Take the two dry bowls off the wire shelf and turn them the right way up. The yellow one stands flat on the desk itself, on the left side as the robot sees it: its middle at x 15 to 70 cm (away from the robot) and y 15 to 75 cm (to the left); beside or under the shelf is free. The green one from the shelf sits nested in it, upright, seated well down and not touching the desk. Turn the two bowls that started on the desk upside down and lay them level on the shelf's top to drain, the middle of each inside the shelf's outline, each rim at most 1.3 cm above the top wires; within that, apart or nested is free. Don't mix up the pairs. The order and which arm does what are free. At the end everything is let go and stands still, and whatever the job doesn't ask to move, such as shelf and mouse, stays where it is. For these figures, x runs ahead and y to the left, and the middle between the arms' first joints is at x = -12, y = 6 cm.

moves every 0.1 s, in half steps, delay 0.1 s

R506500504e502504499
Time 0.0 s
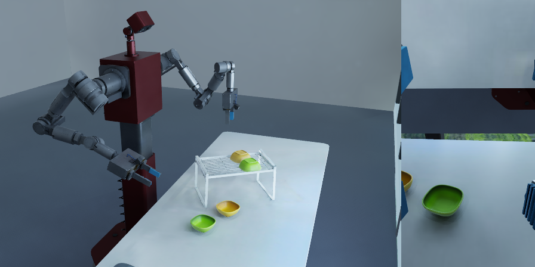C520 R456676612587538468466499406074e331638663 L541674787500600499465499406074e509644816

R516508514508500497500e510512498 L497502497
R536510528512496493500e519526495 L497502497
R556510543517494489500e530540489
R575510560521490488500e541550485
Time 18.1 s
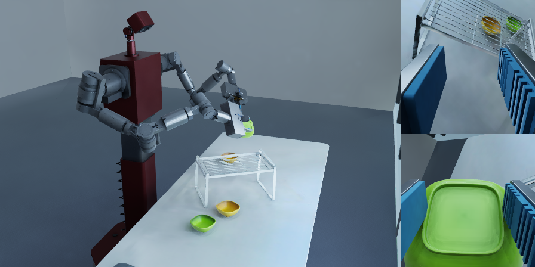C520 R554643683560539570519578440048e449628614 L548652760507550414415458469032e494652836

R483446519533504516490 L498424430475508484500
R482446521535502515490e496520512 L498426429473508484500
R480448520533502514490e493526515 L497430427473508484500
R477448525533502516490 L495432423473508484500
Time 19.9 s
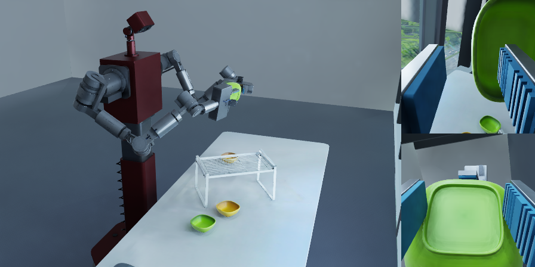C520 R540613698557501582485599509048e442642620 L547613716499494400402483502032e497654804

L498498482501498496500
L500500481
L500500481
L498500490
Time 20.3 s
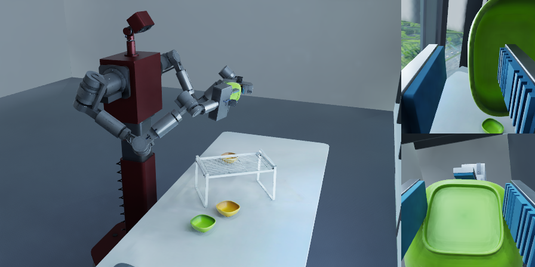C520 R540613698557501582485599509048e442642620 L546612713500494400401485501032e496654801

Re500506513 L499500492
Re501506515 L500500487
L500502487
L501502491
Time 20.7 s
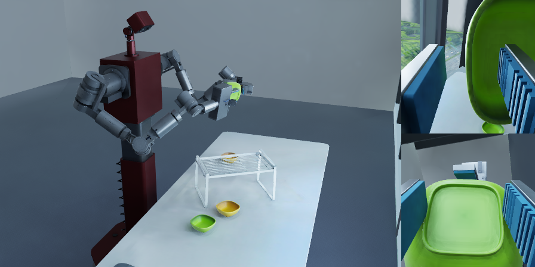C520 R540613698558501582486599509048e442643621 L546612710500494400401485501032e496654800

L501500496501500497469
L499500498499500498469
L500500500500500500492
hold
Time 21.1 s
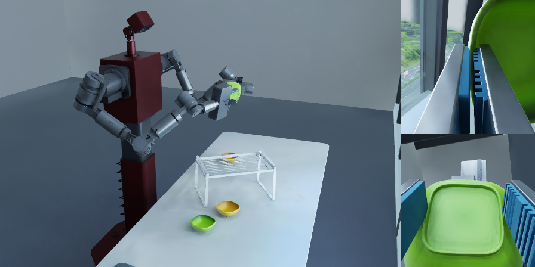C520 R540613698558501582486599509048e442643621 L546612709500494400401486501002e496654799

hold
hold
R500498500500500500524
R500500500500500500524
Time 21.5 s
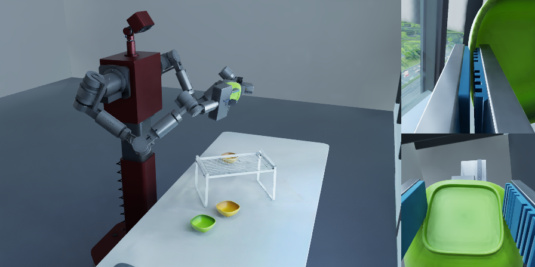C520 R540613698558501582486599509052e442643621 L546612709500494400401486501002e496654799

R500500500500500500514
hold
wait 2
R502496495 L498496507
R502492489 L498492511
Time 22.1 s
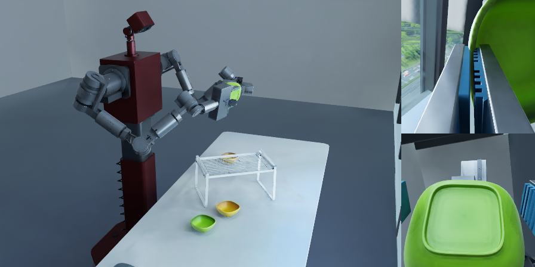C520 R540613698558501582486599509071e442643621 L546612709500494400401486501002e496654799

R502488482 L497490516
R503486480 L497486520
R504490482 L498488518
R503492486 L498492513
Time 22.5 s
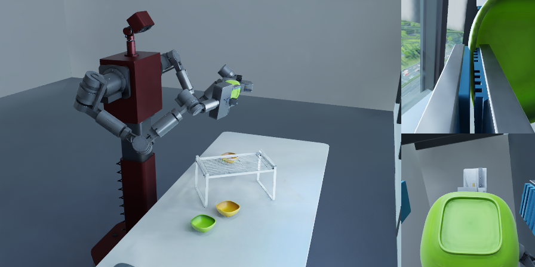C520 R541611695558501582485598509071e443642620 L545610713500495400401486501002e497654801

R502496493e503502509 L498496507
Re502504512
hold
hold
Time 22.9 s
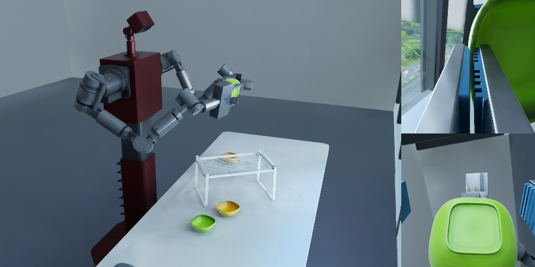C520 R541609693558500582486598510071e443641620 L545609714500495400401486501002e497654802

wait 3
L505532502508500505499e502502510
L521620516535498521499e504504539
L535726551566492542499e505502573
L537800608589484557499e504500599
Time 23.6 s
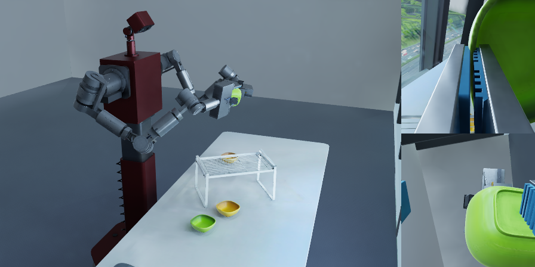C520 R541609693558501582486598509071e443641620 L547620715500506400402478499002e498654806

L522826679602476563499e502490612
L506684623561484533499e500492566
L495660651560480531499e497488563
L485704733585468546499e498476584
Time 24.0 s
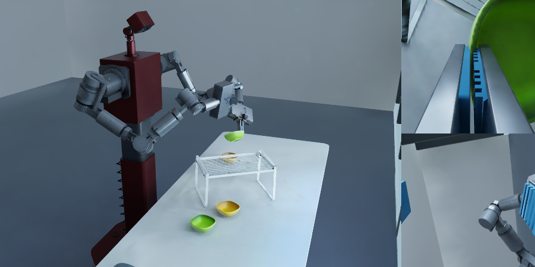C520 R541609693558501582486598509071e443641620 L552681746498567425422453460002e498652827

L476670745581468541499e497474580
L480586656549480523499e498482548
L492528560519492506499e498494518
L498506511
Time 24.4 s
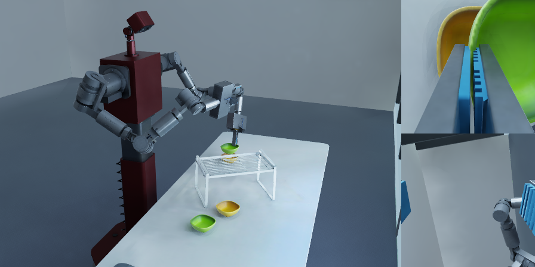C520 R541609693558501582486598509071e443641620 L548709786490592461443463427002e498648839

hold
hold
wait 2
R502518489494502500500e495502493
R506572457480508503500e480508475
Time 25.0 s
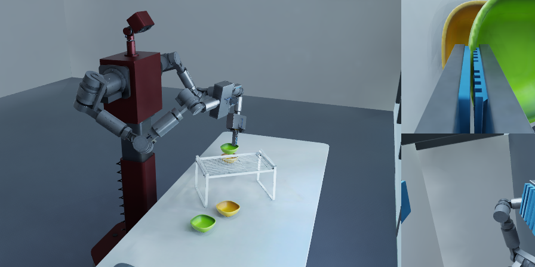C520 R541610693558501582486599509071e442642619 L548710786490592462443464426002e497648840

R507642413464514511500e460516453
R495700368449518517500e439520437
R470738328438520522500e420520427
R433760297432518529500e406516421
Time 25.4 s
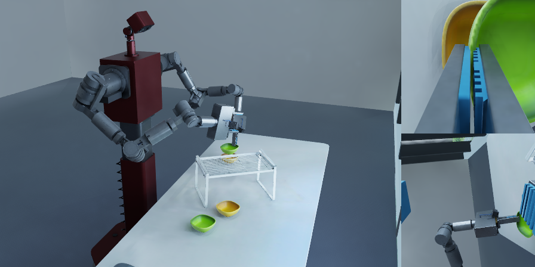C520 R542637676564525573479597486071e435644612 L548710786490592462443464426002e497648840

R395754281429512534500e399506426
R428644371459506523500e441500460
R415622376461504523500e443496465
R363660322446502534500e416490452
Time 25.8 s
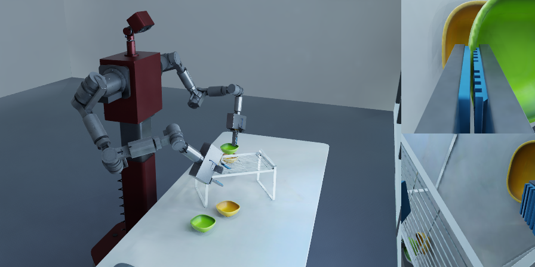C520 R524688634559568543456572446071e415646597 L548710786490592462443464426002e497648840

R341650315448502538500e415484452
R370598360462500529500e432482465
R421552418478500516500e462488482
R469518469491500505500e485496493
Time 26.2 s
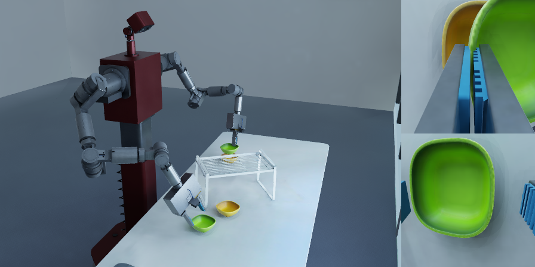C520 R496714601541590517443539428071e401643589 L548710786490592462443464426002e497648840

R494502496
hold
hold
hold
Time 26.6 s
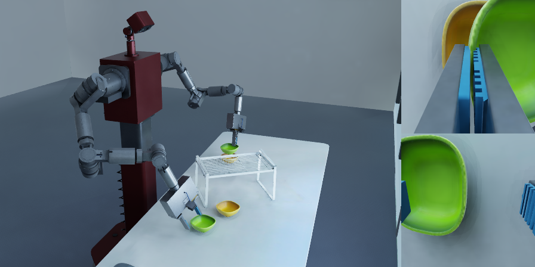C520 R494715599540591515443537427071e400643588 L548710786490592462443464426002e497648840

R503508501501500502460 L502508499500504500499
R506516504500500500460 L504516501498506501499
R506518506500500500484 L504518501498506501499
R506516506 L503518501500506500499
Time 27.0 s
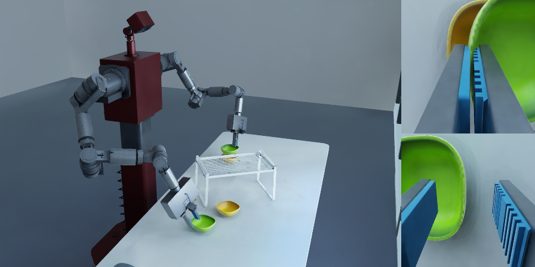C520 R495717600539591515442537427034e400644589 L549712787489592463441464428002e498648839

R506516506 L502518499500506500499
R505518507 L502518499498506501499
R504518505 L502518499498508501499
R504516505 L502518499500508500499
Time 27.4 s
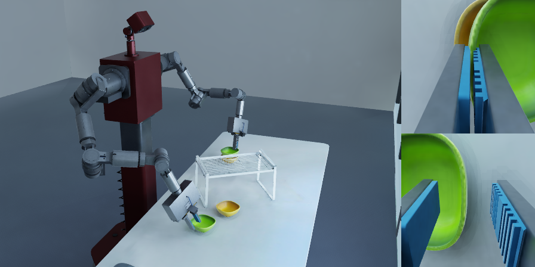C520 R496721601539591515442537427032e402645590 L549716787487592463437463431002e499648838

R504514505 L499516498
R504514505 L499514498
R504510505 L500512500
R503508503 L500510500
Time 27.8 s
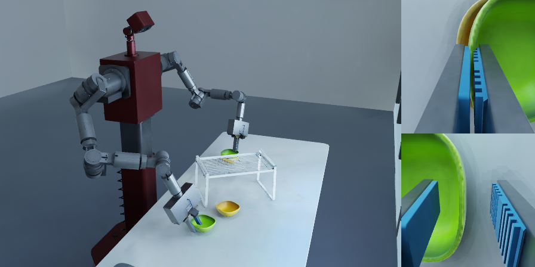C520 R497724602539591515442537427032e403646592 L549719786486592463436463433002e500648837

R503506501500500500467 L499506498500500500531
R501500502500500500467 L500502500500500500531
R501500502500500500491 L500500500500500500512
hold
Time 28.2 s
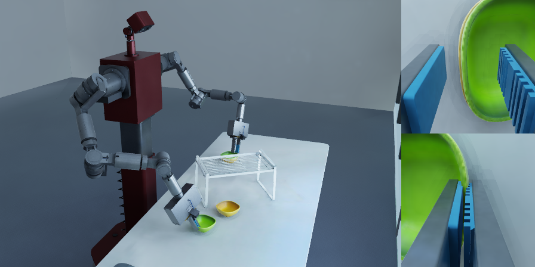C520 R497725602540591515442537427002e403646592 L549720786486592463436463433031e500648836

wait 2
R501484502 L499484498
R501470502 L501468496
R505450513508502497499 L501448480496492506540
R513430525518506496499 L501430468492486513540
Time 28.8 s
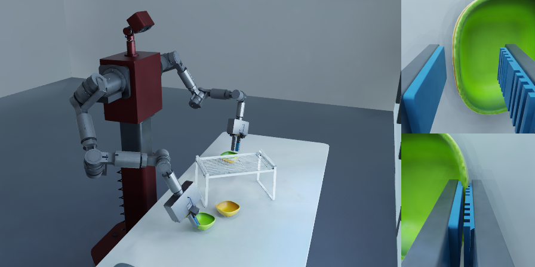C520 R497722603539591515442536427002e403646592 L549718786486592463435463433031e500648837

R521422539526510495499 L502420452487482517516
R526420548530512494499 L503418439485476523500
R531422557531512491499 L502420429485476523500
R533424561531512491499 L503422427487476522500
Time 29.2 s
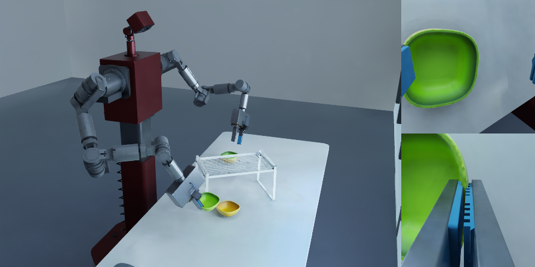C520 R501706611544586528440551439002e403643589 L549701777481586453452450428071e505644833

R534426564531512493499 L504426424485476523500
R535428566531512493499 L503428420485476523500
R535430568531512493499 L502432418485476523500
R538432569531512493499 L502432418485476523500
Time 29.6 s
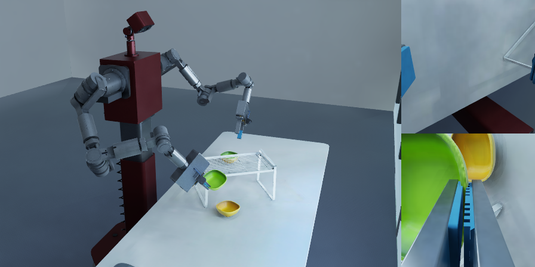C520 R508690624552574542438567459002e405644590 L550685760477577440477436427071e509641825

R539434571531510493499 L502434418485476523500
R537436574531510493499 L504434418484476521500
R537436574531512491499 L504436416485476523500
R539436573531512491499 L504436416485476523500
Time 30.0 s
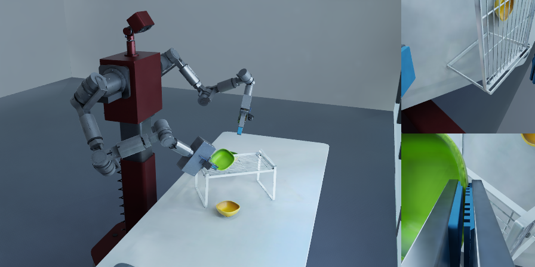C520 R517673642561557555440578485002e410647595 L551670740477564426506425434071e511641815

R539438573531512493499 L503436414485476523500
R538438576531512493499 L504438416487476522500
R539438577531512493499 L503440414485476523500
R540440575531512491499 L503440414485476523500
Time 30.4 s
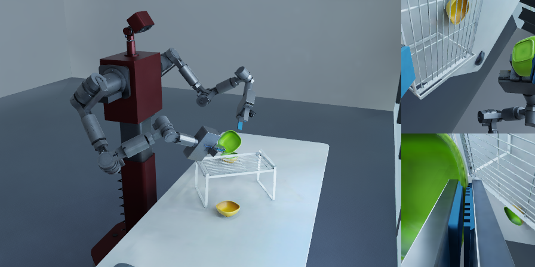C520 R526660658569540560444582511002e413652603 L552656721482551416532422446071e510641805

R539440577531510491499 L505440413487476522500
R539442577531512493499 L505442413487476522500
R535448568531512493499 L502450423485474523500
R528454560533510490499 L500458434484476521500
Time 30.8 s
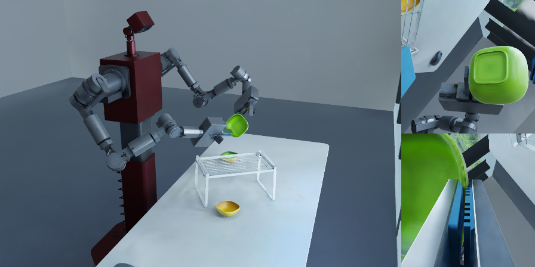C520 R533648673576523561450580532002e418657614 L553645705490540409552424461071e507642795

R521468541525510493499 L503470454489482517500
R515480529518506496498 L502480470492486513500
R507490512510502498499 L499490485496492506500e496508506
R501496502 Le504504518
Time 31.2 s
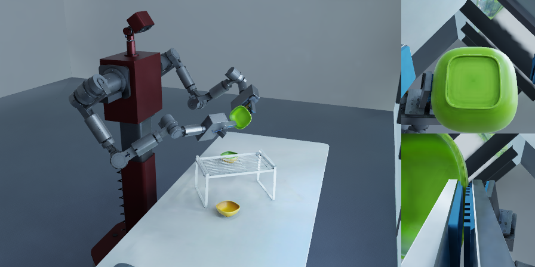C520 R538641682581508559457575550002e418661626 L553638694500532405567429476071e502645787

R500500500
hold
hold
L497498492
L495496485498500501500
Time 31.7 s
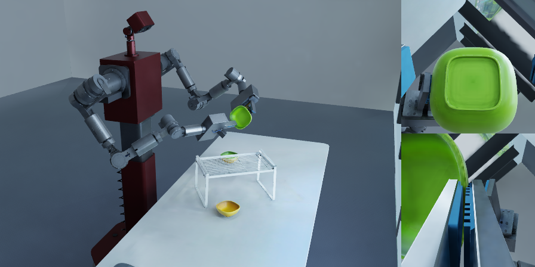C520 R539641682581507558457574551002e418662627 L554637694501531405567429477071e503645789

L493496488
L494498489498500501500e505502515
L496498489e507502519
L496500489497500499500
